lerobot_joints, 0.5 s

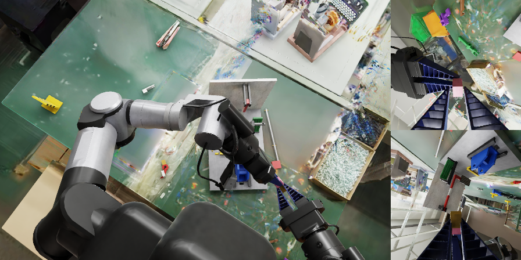R joints 13 -35 -9 -133 -83 58 21, 324 -132 242, 53 70 -48, -84 41 -34, 16. L joints -57 40 -44 -109 84 58 -124, 329 -110 260, -5 -76 -65, 52 54 -66, 27. Camera 118 25 1130, 24 15 -96, 53 -85 0
{"right_j1.pos": 12.5, "right_j2.pos": -35.0, "right_j3.pos": -9.5, "right_j4.pos": -133.4, "right_j5.pos": -83.0, "right_j6.pos": 58.2, "right_j7.pos": 21.4, "right_grip.pos": 15, "left_j1.pos": -56.5, "left_j2.pos": 39.7, "left_j3.pos": -44.1, "left_j4.pos": -108.9, "left_j5.pos": 83.5, "left_j6.pos": 58.4, "left_j7.pos": -123.7, "left_grip.pos": 26}

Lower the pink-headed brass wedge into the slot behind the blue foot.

{"right_j1.pos": 12.5, "right_j2.pos": -35.0, "right_j3.pos": -9.5, "right_j4.pos": -133.4, "right_j5.pos": -83.0, "right_j6.pos": 58.2, "right_j7.pos": 21.4, "right_grip.pos": 0, "left_j1.pos": -56.4, "left_j2.pos": 44.4, "left_j3.pos": -40.7, "left_j4.pos": -111.7, "left_j5.pos": 88.0, "left_j6.pos": 60.5, "left_j7.pos": -122.9, "left_grip.pos": 27}
